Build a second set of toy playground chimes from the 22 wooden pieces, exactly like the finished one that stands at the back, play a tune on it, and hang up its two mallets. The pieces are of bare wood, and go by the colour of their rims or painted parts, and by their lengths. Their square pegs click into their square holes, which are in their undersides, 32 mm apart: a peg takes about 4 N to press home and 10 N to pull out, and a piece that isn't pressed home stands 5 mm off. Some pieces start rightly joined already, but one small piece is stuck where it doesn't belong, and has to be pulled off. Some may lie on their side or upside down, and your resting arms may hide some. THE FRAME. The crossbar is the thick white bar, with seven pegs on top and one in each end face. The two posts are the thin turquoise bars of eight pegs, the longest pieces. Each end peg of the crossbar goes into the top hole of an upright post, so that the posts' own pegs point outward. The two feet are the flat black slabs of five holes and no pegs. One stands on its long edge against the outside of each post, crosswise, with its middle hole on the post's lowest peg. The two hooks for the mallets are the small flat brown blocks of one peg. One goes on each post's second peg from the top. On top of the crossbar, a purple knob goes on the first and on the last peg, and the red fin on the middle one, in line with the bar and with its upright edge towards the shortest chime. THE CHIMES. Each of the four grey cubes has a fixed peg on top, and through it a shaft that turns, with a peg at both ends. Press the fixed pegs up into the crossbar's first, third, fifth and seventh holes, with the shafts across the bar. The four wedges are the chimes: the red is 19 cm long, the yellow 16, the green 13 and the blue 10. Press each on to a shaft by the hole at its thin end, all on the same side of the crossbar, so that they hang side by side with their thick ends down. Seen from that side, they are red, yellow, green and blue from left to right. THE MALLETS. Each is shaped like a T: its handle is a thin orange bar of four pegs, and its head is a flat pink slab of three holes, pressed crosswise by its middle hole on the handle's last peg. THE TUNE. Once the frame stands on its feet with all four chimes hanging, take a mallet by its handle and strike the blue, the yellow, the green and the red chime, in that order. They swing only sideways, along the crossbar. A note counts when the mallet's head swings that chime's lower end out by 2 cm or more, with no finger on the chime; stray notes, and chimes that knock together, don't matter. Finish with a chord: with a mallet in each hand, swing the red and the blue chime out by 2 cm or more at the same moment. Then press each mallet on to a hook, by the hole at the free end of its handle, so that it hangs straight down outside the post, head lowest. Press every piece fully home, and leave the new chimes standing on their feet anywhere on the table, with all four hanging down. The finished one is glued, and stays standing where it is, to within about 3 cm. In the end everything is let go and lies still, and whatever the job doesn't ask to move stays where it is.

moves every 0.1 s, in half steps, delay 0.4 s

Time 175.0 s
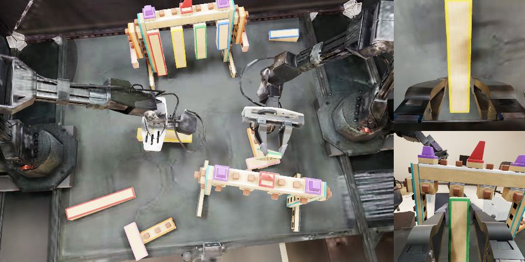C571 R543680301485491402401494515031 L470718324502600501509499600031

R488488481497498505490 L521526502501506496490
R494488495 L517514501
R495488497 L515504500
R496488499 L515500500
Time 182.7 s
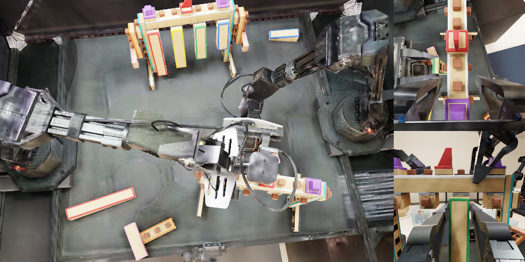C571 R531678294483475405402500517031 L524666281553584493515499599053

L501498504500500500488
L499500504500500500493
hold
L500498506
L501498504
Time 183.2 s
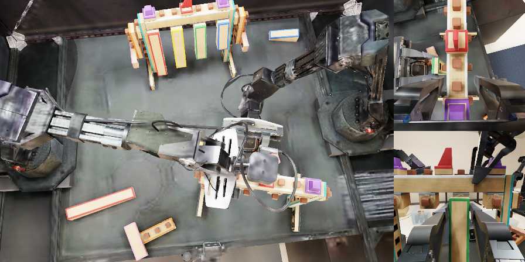C571 R531678294483475405402500517031 L524666281553584493515499599045

L501496504500500500460
L500498500500500500460
L500498500502500499470
L499496498502500499470
L500500500502500499470
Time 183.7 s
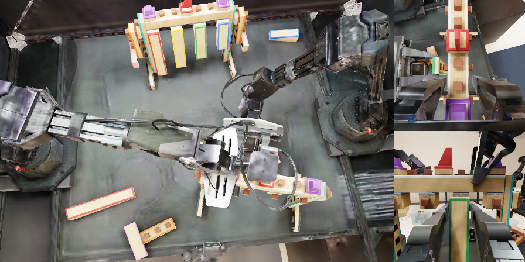C571 R531678294483475405402500517031 L524666281553585493514499599036

L497506499501500502490
L497510499
L497514499501500504490
L496520499502500506490
L496520499502500506490
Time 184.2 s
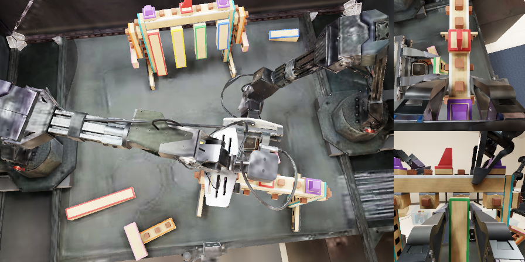C571 R531678294483475405402500517031 L524666282553585493514499599031

L497520499
L498520501
L497520499
L497520499
L497520499
L496522499
L497520499
L497520499
L497520499
R499498496501500502490 L497520499
R496492495 L497522499
R496492495 L497520499
R498494494 L497520499
R500498494 L497520499
R498498494 L497520499
R501500496 L497520499
L496520499
L497520499
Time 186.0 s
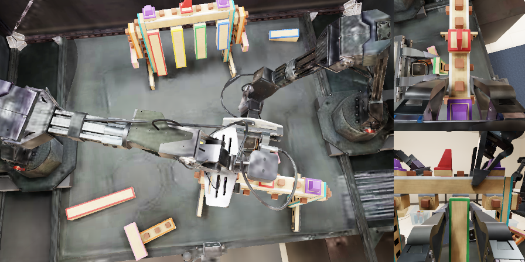C571 R531678294483475405402500518031 L524666282553585493514499599031

L497520499
L496522499
L497520499
R499500498 L497520499
R497500497 L498520501
R496498495 L497518499
R498500492 L498520501
R496498495 L496522499
R496500495 L496518501
R496500495 L497520499
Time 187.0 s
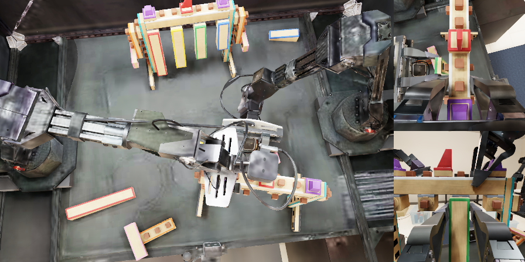C571 R531678293483476405402499517031 L524666282553585493514499599031

R498500492 L497520499
R499500490 L497520497
R499500490 L497520499
R500500494 L497520499
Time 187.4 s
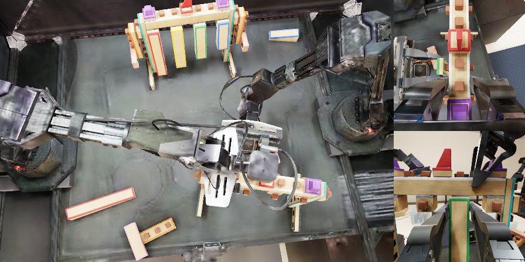C571 R530677293483476404402499518031 L524666282553585493514499599031

R501500496 L497520499
L497520499
L497520499
L498520501
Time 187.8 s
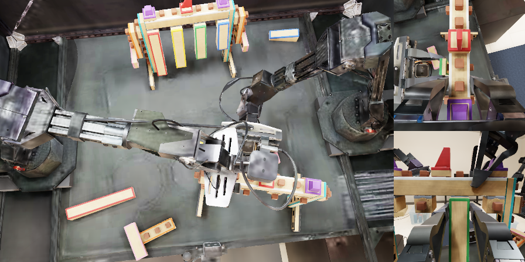C571 R530677291483476404402499518031 L524666282553585493514499599031

L498520501
L497520499
L497518499
R503500495 L496518501
R504500492500498500490 L497520503
R507500487500496500490 L500520519502496506490
R509500482 L504520532502494506490
R510500478500494500490 L505520544504492505490
R513500475500492500490 L507520556504490505490
R515502472500492500490 L508522567504488505490
R518502469500490500490 L510520581504484505490
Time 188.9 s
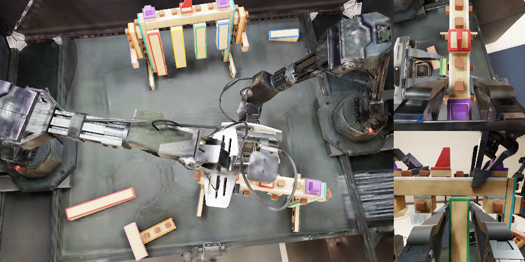C571 R530677291483476405402499518031 L523666281553585493514499599031

R518502471500490500490 L509520577504484505490
R516502472500490500490 L509522575504486505490
R518500471501490502490 L509522577506486505490
R519500473501490502490 L509520577506484505490
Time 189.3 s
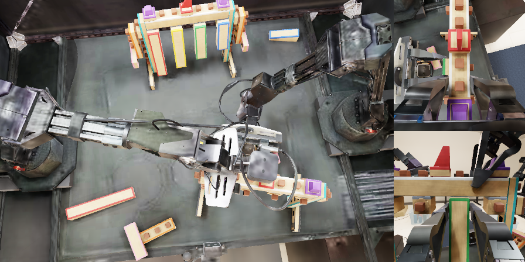C571 R530678290483476404402499518031 L524666281553585493515499599031

R510500486500494500490 L503522543504490505490
R505500496500498500490 L497522509502498506490
R499500504500500500490 L497520505
R495500512500502500490 L496522501502500506490
R494498514500504500490 L496520499
R493498517 L494522495502500506490
R495500516 L496520495
R494500514 L495522497502500506490
R494500514 L495520497
R494500514 L497520497
R496498514 L495520497
R494498514 L495520497
R495500512 L496520495
R495498512 L494520495
R495500510 L496520495
R495500510 L496520495
R496498508 L494520494
R496498508 L496522493
R494498508 L495520491
R494500508 L495518491
R496500508 L496520493
R497500505 L497520497
R502502499500500500490 L497520499
R502502499500500500519 L496522499
R501500497500500500519 L495522497
R501502497500500500517 L495520497
R507502489 L494520495
R510506499 L497520497
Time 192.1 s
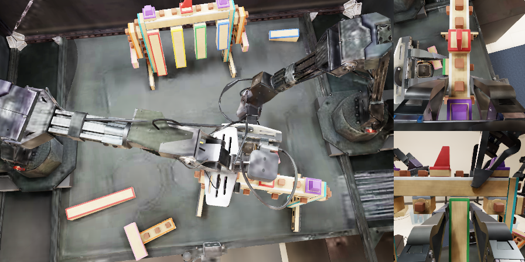C571 R530677290483476404402499517032 L524666282553585493514499599031

R514508510 L497520497
R515514535503500497500 L497518499
R515522554506504494500 L496518499
R519528569515514481500 L497516499
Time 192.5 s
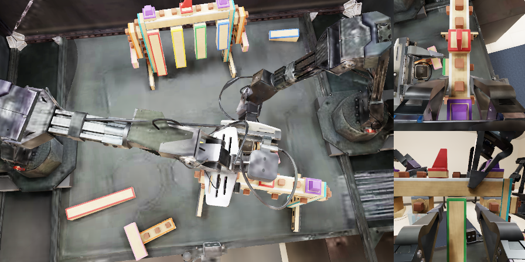C571 R529677292482475405402499519049 L524666282553585493514499599031

R529532575525524467500 L497516499
R539532591531530459500 L497516499
R545538605533534456500 L497516499
R549542617533532458500 L497520499
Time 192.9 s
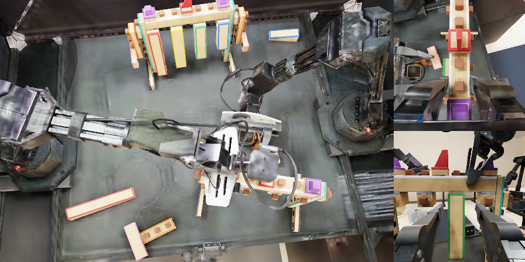C571 R530679300479478405402500521049 L524666282553585493514499599031

R554544619531530459500 L497518499
R554544621529528460500 L497518499
R554546619527528460500 L497518497
R554546619526526463500 L497518497
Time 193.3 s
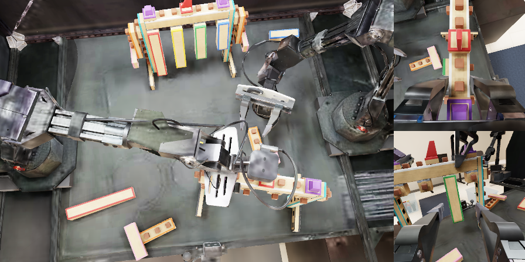C571 R536682318458501409410515541049 L524666282553585493514499599031

R552544622527524465500 L497518499
R548542628525526467500 L496518499
R546542628525524467500 L497518499
R547544630525526467500 L496518499
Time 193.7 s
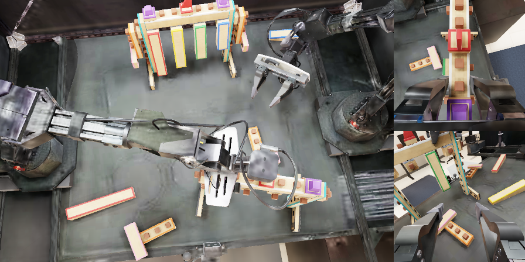C571 R545687341445527421425526561049 L524666282553585493514499599031

R547546632527526466500 L497516499
R547548632527526465500 L497516499
R545550631526526463500 L497520499
R545552631528528462500 L497516499
